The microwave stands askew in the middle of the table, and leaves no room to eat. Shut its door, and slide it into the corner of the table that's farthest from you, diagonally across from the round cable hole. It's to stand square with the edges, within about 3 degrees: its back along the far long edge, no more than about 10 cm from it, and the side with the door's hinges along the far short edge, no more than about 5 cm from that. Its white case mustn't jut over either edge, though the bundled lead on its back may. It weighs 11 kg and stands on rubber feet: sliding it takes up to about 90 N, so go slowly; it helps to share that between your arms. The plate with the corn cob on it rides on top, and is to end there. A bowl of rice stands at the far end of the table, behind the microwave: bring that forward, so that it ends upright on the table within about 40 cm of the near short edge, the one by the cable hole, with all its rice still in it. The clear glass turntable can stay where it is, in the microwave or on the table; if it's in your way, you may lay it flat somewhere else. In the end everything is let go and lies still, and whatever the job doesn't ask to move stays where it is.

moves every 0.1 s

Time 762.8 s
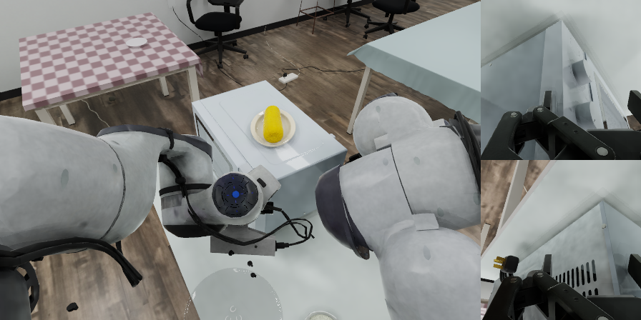C545 R570679408445579527458502409082e548567306 L499660367504585553400500508082e445536262

R498501496
R498500497
R498499497
R499499498
R499499498
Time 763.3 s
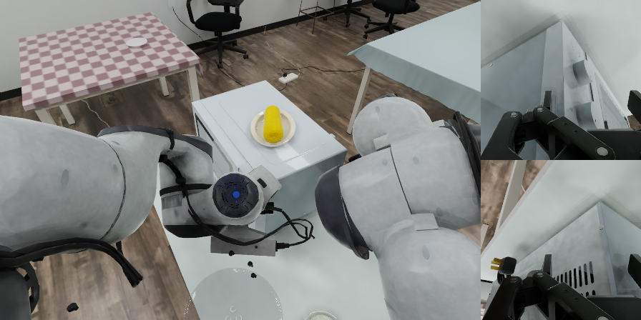C545 R570680407444579526458501409082e548567306 L499660366504585553400500508082e445536262

R499498499
R499498499
R499498500
R495491507501497500500 L498496510
R492483515500495499500 L496492519499499500500
R491480519501496499500 L493490522500498501500
R492479521502498500500 L488491522500497501500
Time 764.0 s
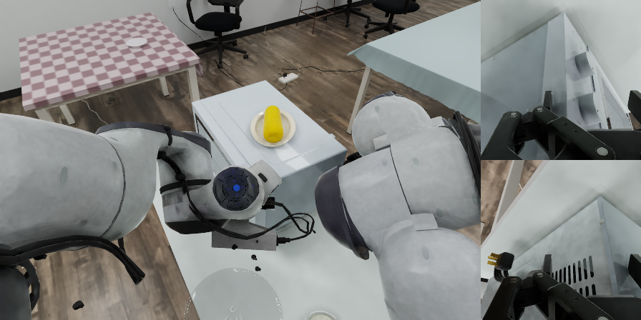C545 R569679408444579525461501408082e548567306 L500658369505585553400501508082e445536262

R487470532504502503500 L478484530502494502500
R482459544507504505500 L468475542504491502500
R464416578514510513500 L431442573511482504500
R447372612521516521500 L394409605518473506500
R447372612521516521500e519484494 L394409605518473506500
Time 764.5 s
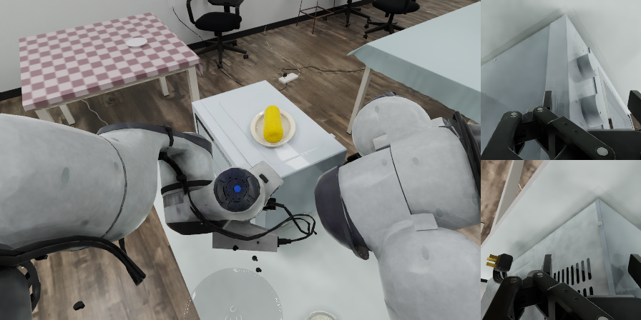C545 R569679407443579525461501408082e548567306 L501658368505585553400501508082e445536262

R500500500500500500500 L500500500500500500500
R500500500500500500500
R501508494 L504502496
R501507495 L502502497
R502503498 L500503497
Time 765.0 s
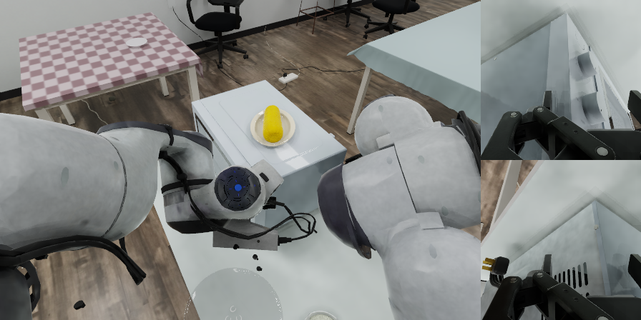C545 R568681406443578525460500408082e548566306 L501657369505584553400501509082e445536262

R502499500e495503500 L500503497
R503497502e496502500 L499502498
R503497502 L499502498
R502500502 L499501498
R501501502
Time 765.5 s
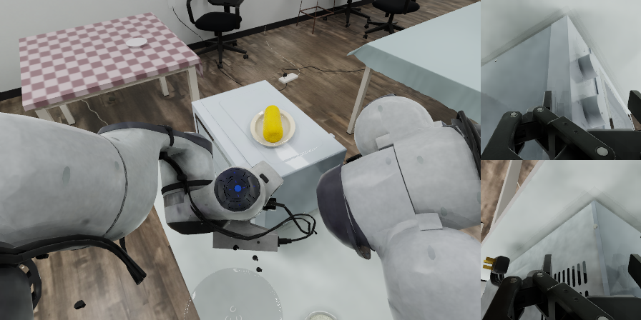C545 R568680406443578525460501408082e548566306 L501658368505585553400501509082e445536262

R501502501
R501502501
R501502500
R500502500
hold
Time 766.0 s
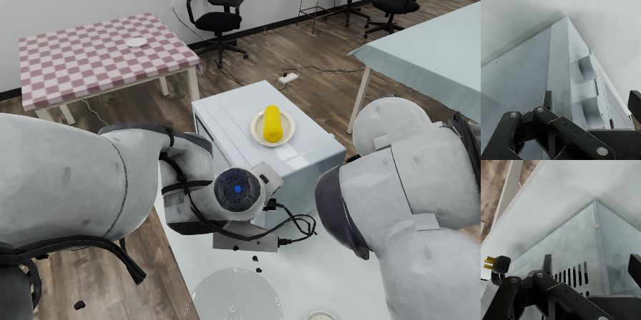C545 R568680406443578526460501408082e548567306 L501658368505585553400501509082e445536262

hold
R499493509499498499500 L494498508500499501500
R497485518499497498500 L488496515
R496482522500498498500 L486493518501498502500
R496482522500500499500 L486491520501497502500
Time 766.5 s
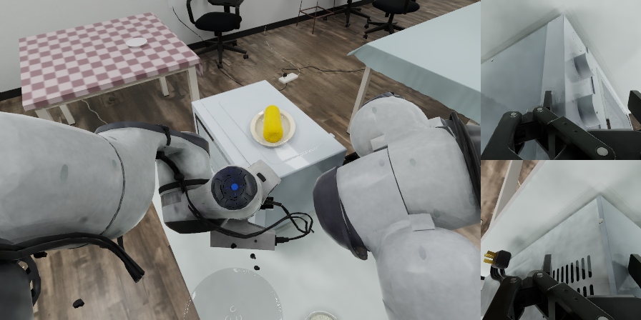C545 R568679408443578525463502407082e547567306 L499658369505585553400501509082e445536262

R491472533502503501500 L479482530503494502500
R486461545505506503500 L469473541505492503500
R471417580512513511500 L433440573512482504500
R455374615519519519500 L396407605519473506500
R456373615520519519500e522484495 L396407605519473506500
R500500500500500500500 L500500500500500500500
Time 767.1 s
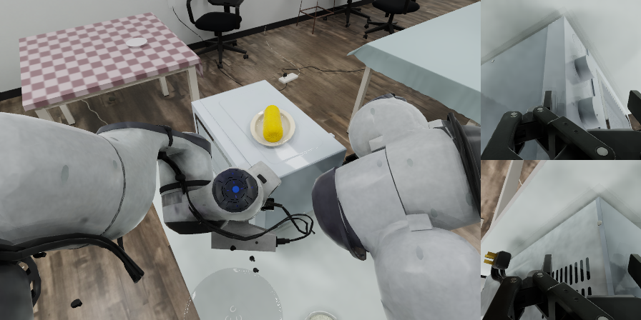C545 R568679408443578526462503407082e547567307 L499658369505585553400501508082e445536262

R500500500500500500500 L500500500
R499506497 L503501497
R499504497 L502502498
R500500497 L501501499
R501497498e496501499
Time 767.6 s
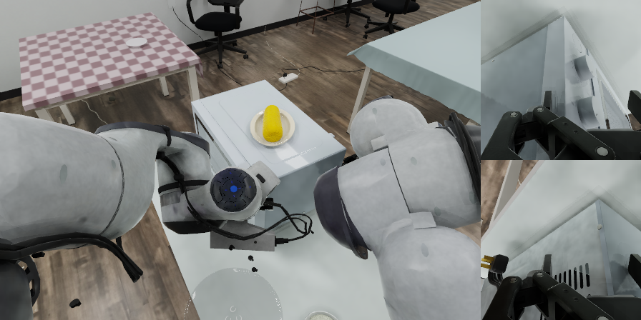C545 R567682408442578526462502407082e548568307 L499658369505585553400501508082e445536262

R502496499e496501499
R502496499
hold
hold
hold
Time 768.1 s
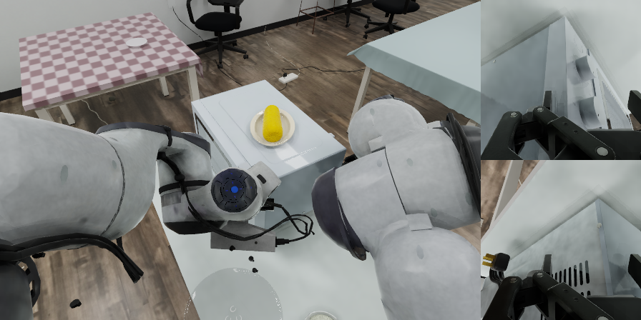C545 R567681407443578526462503407082e547568307 L500658368505585553400501509082e445536262

hold
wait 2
R506492501498499498500 L500502500499499501500
R512484502496497496500 L502503500498500501500
R507482510497498497500 L497500508499499501500
R500483518497499498500 L491497516499498501500
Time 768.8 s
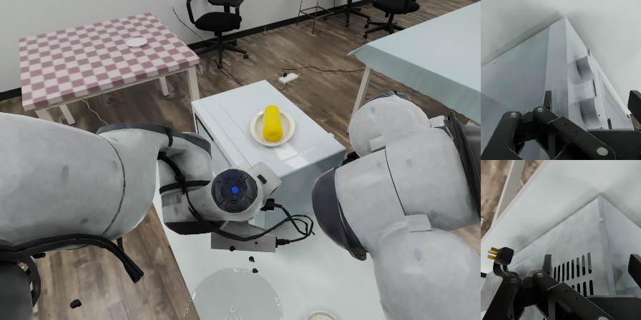C545 R569677409443578526464504407082e547567306 L499658368505585553400501509082e445536262

R494487520497501499500 L488494520500497502500
R493489519498502500500 L488492522500497502500
R487479530500504502500 L479483532502494502500
R482469542503506504500 L469474543504491503500
R464430575510512512500e515492499 L432441575511482504500
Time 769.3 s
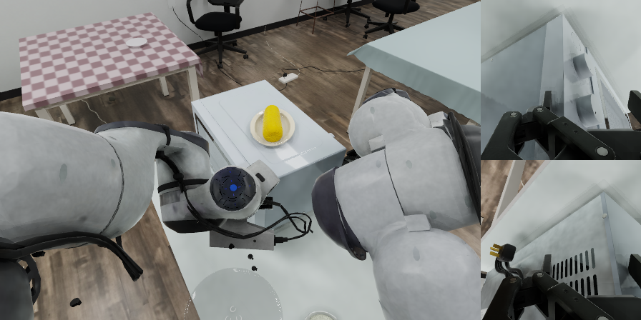C545 R569676409443578525464504407082e547567306 L499658369505584553400501508083e445536262

R446392608516518519500e519489498 L395409607517473506500
R446391608516518519500 L395409606517473506500
R500500500500500500500 L500500500500500500500
R500500500500500500500 L500500500500500500500
R498505499 L504502497
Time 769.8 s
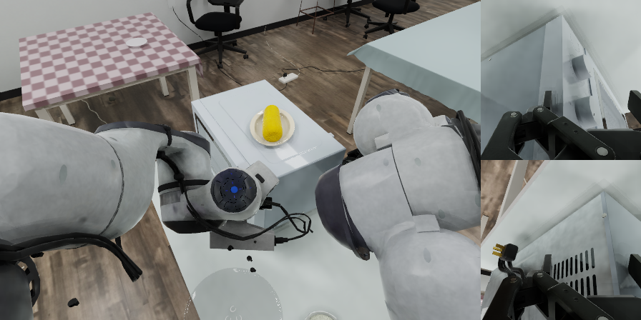C545 R569676409443577528461505408082e547566306 L498658369504584554400501507082e445536262

R499504500 L503502497
R500503500 L502501498
R501501501e498503501
R502500501e498503501
R502500501
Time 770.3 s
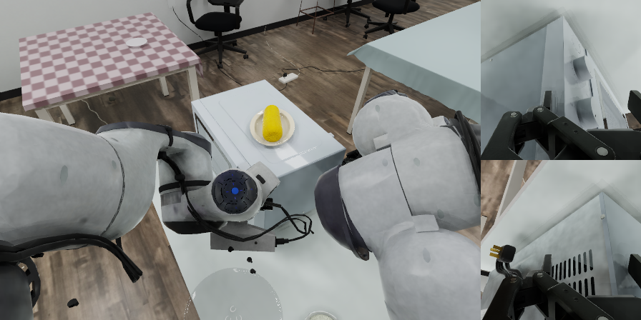C545 R568677409443577527462504408082e547566306 L498658368504584554400501507082e445536262

R501501501
hold
hold
hold
hold
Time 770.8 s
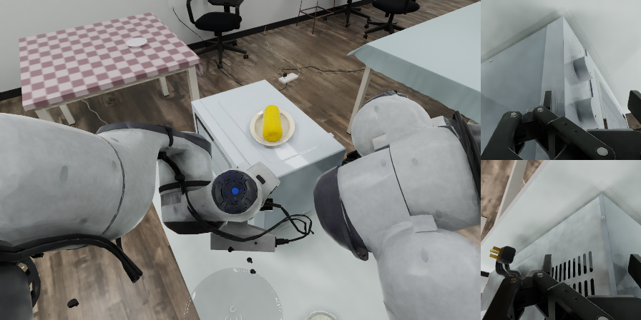C545 R569677409443578527462504408082e547566306 L499659368504584554400501507082e445536262

R500499502
R500499502
R497497508498499499500 L498499508499500500500
R495494513496499498500 L495497516499501501500
R494492516497500499500 L493494520
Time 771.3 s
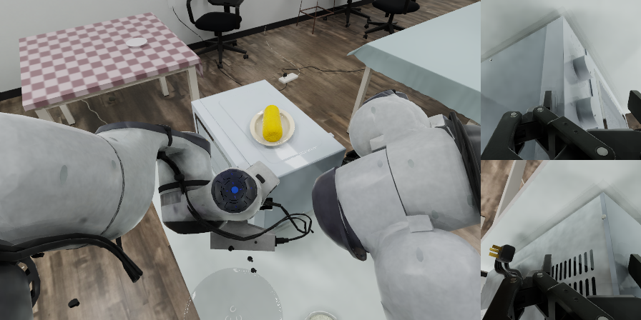C545 R568677409443578526464504407082e547567306 L498658369504584553400501507082e445536262

R492488520498502500500 L492491522500500501500
R488477532501505502500 L483483531503496501500
R483466544504508504500 L474474542505493502500
R468425579511514511500 L438440574512484503500
R453384614519520518500 L402407606518475505500
R454383614519520518500e519487496 L402407606518475505500
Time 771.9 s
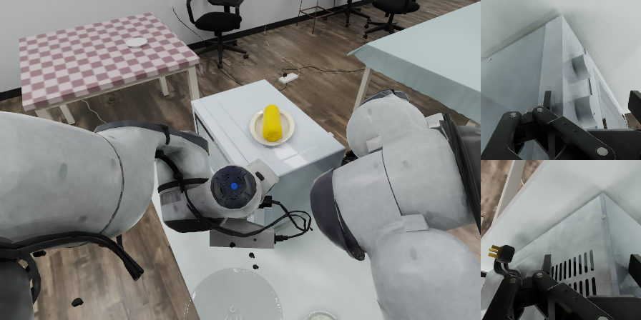C545 R568677409443578526463504407082e546568307 L498659369504585553400501507083e445536263

R500500500500500500500 L500500500500500500500
R500500500500500500500 L500500500500500500500
R501501497 L495495508
R501500498 L496496506
R501498498 L497497505
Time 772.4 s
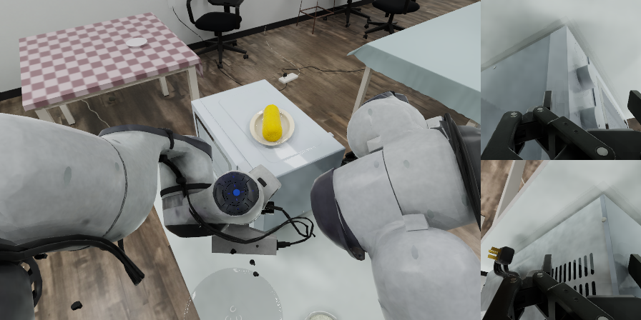C545 R568678410442577526463504407082e546568307 L499660367504586552400501507082e445536263

R502497498e499499499 L498497505
R502497498e499499499 L498497505
R502497498 L498497505
R501498498 L498497505
R499499498 L498497505
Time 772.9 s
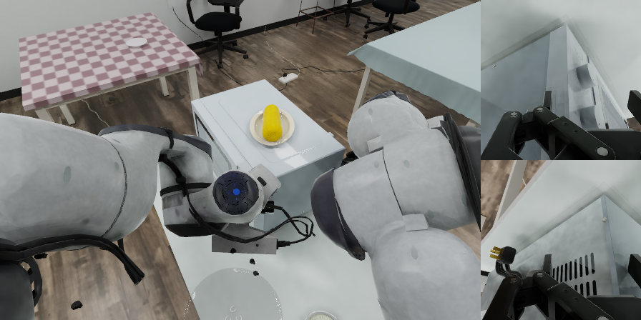C545 R569677410443577527463504407082e546568307 L499660367504585552400501506082e445536263

R499499498 L498498504
R499499498 L498499502
R499499498
R500499498
hold
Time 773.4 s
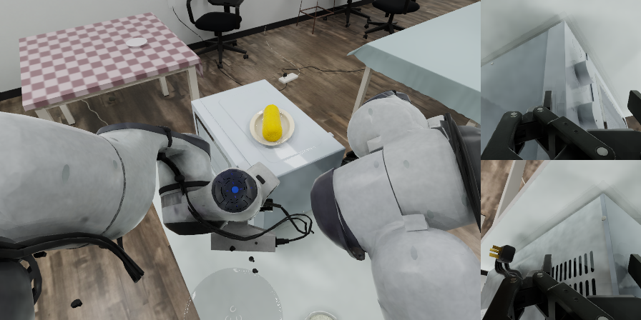C545 R568677410442577527463504407082e546568307 L499659368504585552400501506082e445536263

hold
R500501498
R500501498
R498498504498500499500 L498497509500501501500
R495495510496500497500 L496493519500502502500
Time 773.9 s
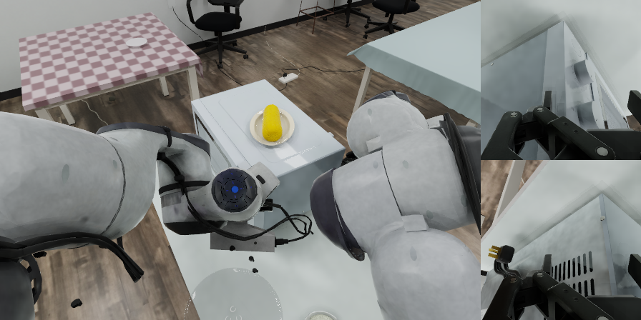C545 R568677409442577526463504407082e546568307 L498659369504585553400500508082e445536263

R494491514497501498500 L493490523501501501500
R493489517497502499500 L491491522501499501500
R500500500500500500500 L500500500500500500500
hold
hold
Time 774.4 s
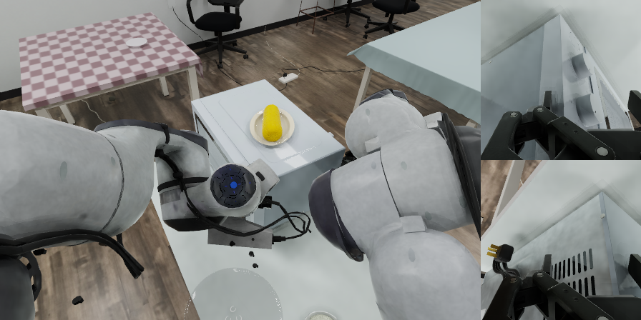C545 R568677409443578525464504407082e546568306 L498658370504585553401498510082e445536263

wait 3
R496493510499501500500 L494495508500498499500
R492487520499503500500 L488489516500496499500
R487477531501505502500 L479481527502494499500
R483468543503507504500 L471472538504491499500
R468429578511513511500 L437442570511482501500
R453390613518520518500 L403411602517474502500
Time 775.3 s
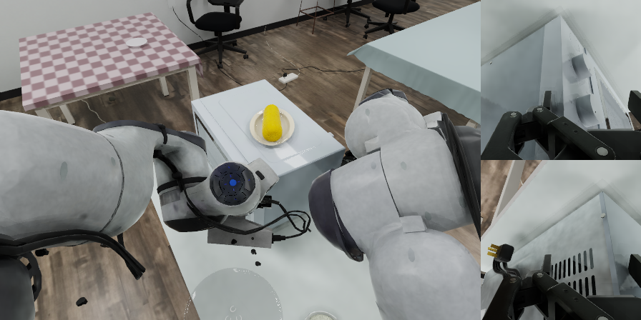C545 R568676410443578525464504407082e546568306 L498658370504585552400499510083e445536263

R454389613518520518500e516491499 L403411602517474502500
R500500500500500500500 L500500500500500500500
R500500500500500500500 L500500500
R497501503
R495497509
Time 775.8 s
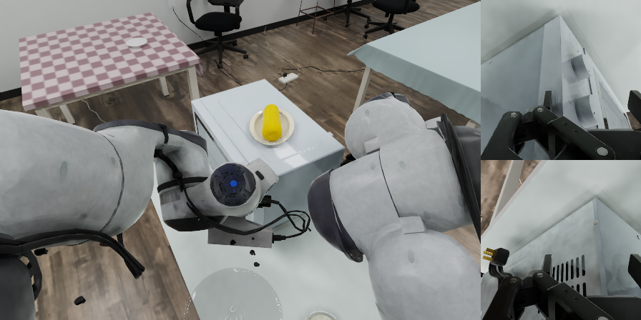C545 R568678408443578525464504407082e545568306 L498658370504585553400499509082e445536263

R495498509
R497498508
R499498508
R499498508
R499498508
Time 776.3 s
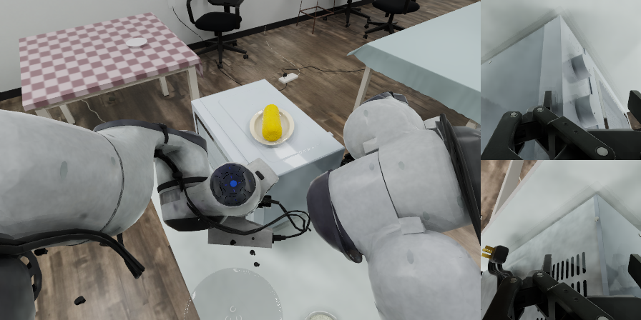C545 R567677408442578526464505407082e545568306 L498658370504585553400499509082e445536263

R500499507
R500500505
R501501504
R502502502
R502503502
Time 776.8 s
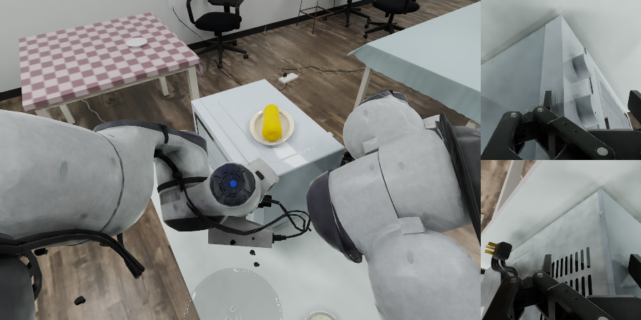C545 R567677409442577527463505407082e545568306 L498658370504585553400499509082e445536263

R502503501
R502503501
R499496510499501498500 L494495508500498500500
R495489519497502498500 L488489517501497500500
R491479531500504500500 L479481528503494500500
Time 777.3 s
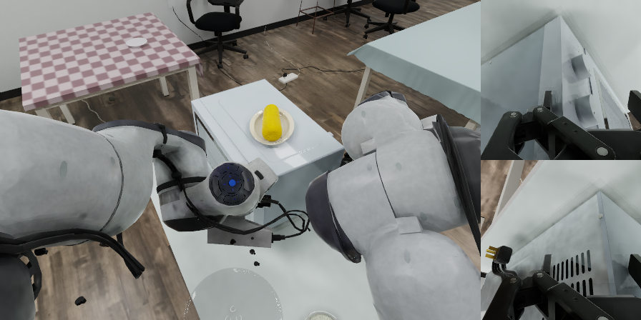C545 R567677409443578525462503407082e545568306 L498658370504585552400499510082e445536263

R487468544504505501500 L472473538505492501500
R475428580513512508500 L438442570511483502500
R463389616521519515500 L404412601517474503500
R464388616522519515500e518490499 L405412601517475503500
R463388615521517514500e519490500 L405413600517476503500
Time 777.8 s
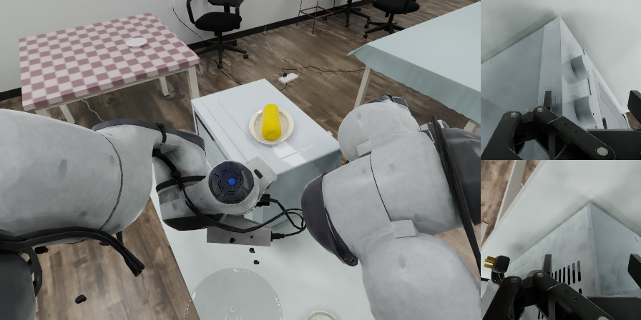C545 R569680404445579527458502409081e543568306 L497658371504585552400499508083e445536263

R500500500500500500500 L500500500500500500500
R500500500500500500500 L500500500
R504510487 L495495507
R507513480497499499500 L492490513502497500500
R504508483497498500500 L494492510
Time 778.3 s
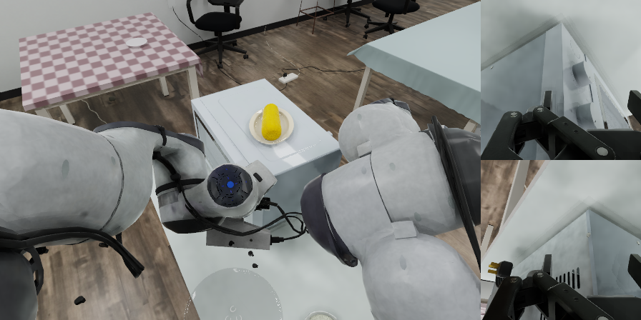C545 R570681405446579529455502411081e543568305 L497660370505586551400500509082e445536264

R501503487499497500500e497499498 L497494507
R499501489499497500500e497499498 L498494506
R499501489499497500500 L498494505
R498501490499497500500 L498495505
R498500491499497499500 L498497503
